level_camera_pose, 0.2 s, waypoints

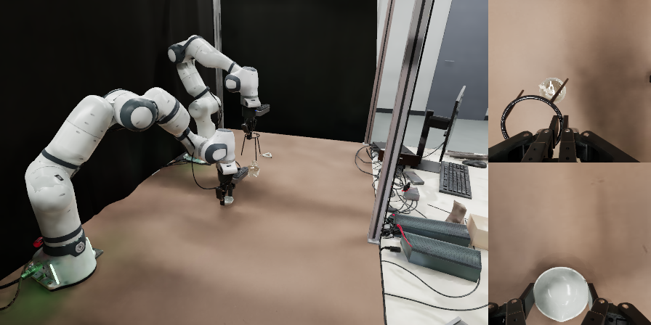R -85 746 1259, 0 100 -1, -47 -1 -88, 67. L 27 520 1537, 1 100 0, -47 0 -88, 9. Camera 767, 0 40 92, 100 0 0
R479687565500600499453499412067 L507630634501600500453500412009

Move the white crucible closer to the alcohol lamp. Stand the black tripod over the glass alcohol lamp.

R479684564500600500453500412088 L508634634500600501453501412000
